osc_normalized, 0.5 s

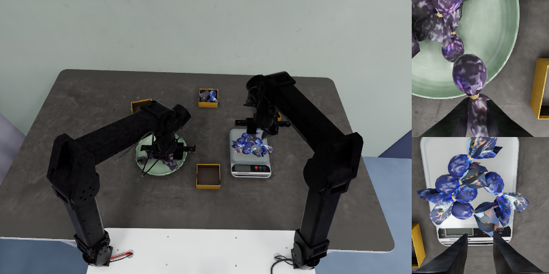R 352 -187 145, 1 -2 -100, -3 -100 2, 24. L 286 110 93, 0 0 -100, -2 -100 0, 17. Camera -105 -11 827, 55 0 -83, 1 -100 0

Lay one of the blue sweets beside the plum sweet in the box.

[-0.001, 0.005, -0.002, 0.004, 0.003, -0.002, 0.44, -0.105, -0.364, 0.006, -0.004, -0.007, -0.221, 0.96]
